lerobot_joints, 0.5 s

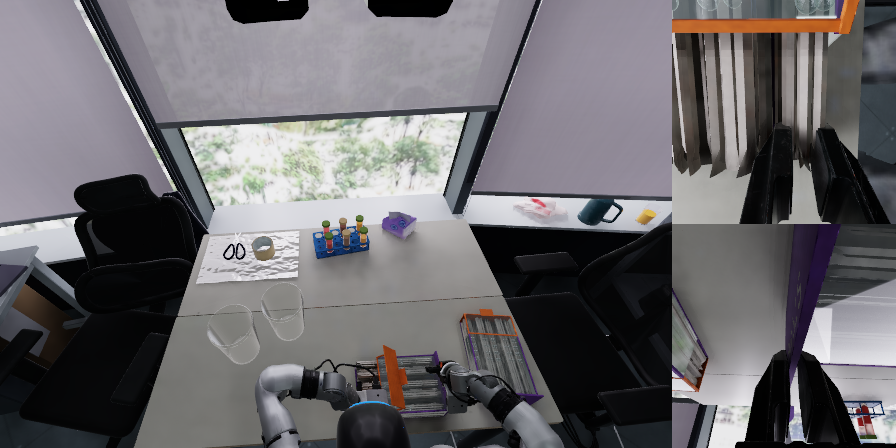R joints -47 -101 46 -25 -54 -38 34, 257 -240 82, 46 0 -89, -1 100 -1, 5. L joints -89 40 -84 -28 -90 58 12, 169 -17 32, -1 -38 -93, -100 1 1, 8. Camera -48 46 1020, 69 -1 -72, -4 -100 -3
{"right_j1.pos": -46.8, "right_j2.pos": -100.9, "right_j3.pos": 46.3, "right_j4.pos": -24.7, "right_j5.pos": -53.9, "right_j6.pos": -38.1, "right_j7.pos": 33.9, "right_grip.pos": 6, "left_j1.pos": -89.3, "left_j2.pos": 40.0, "left_j3.pos": -84.1, "left_j4.pos": -27.6, "left_j5.pos": -89.9, "left_j6.pos": 58.0, "left_j7.pos": 11.9, "left_grip.pos": 10}

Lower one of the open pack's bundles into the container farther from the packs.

{"right_j1.pos": -46.8, "right_j2.pos": -100.9, "right_j3.pos": 46.3, "right_j4.pos": -24.7, "right_j5.pos": -53.9, "right_j6.pos": -38.1, "right_j7.pos": 33.8, "right_grip.pos": 0, "left_j1.pos": -87.5, "left_j2.pos": 54.4, "left_j3.pos": -86.4, "left_j4.pos": -36.8, "left_j5.pos": -80.1, "left_j6.pos": 55.3, "left_j7.pos": 2.8, "left_grip.pos": 0}
